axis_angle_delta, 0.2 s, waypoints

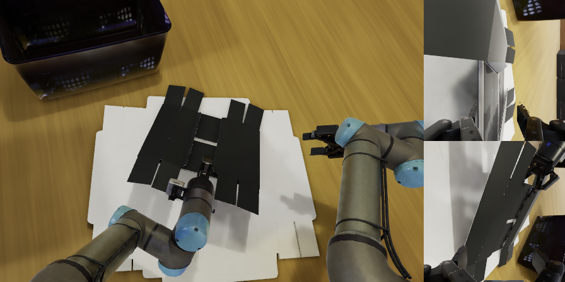R 538 -471 270, 23 74 -64, 18 61 77, 85. L 513 -171 170, 78 -24 -57, 55 -17 82, 51. Camera 136 -5 1114, 43 -18 -88, -8 -98 16

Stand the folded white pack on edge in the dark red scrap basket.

right rotation: 0.30 -0.66 -0.69 0.1
left position: 0.3 0.0 0.5; gripper: 4.0
